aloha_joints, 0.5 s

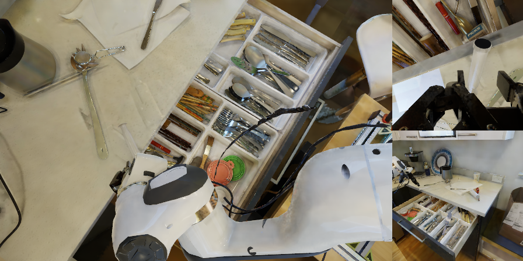R joints 34 27 11 -95 -40 128 87, 589 427 74, 44 -18 -88, 37 93 0, 47. Camera 456 354 749, 10 -13 -99, -77 -64 1
[0.588, 0.465, 0.185, -1.651, -0.692, 2.230, 1.517, 0.53]

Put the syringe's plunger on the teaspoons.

[0.601, 0.561, 0.165, -1.609, -0.728, 2.259, 1.572, 0.54]
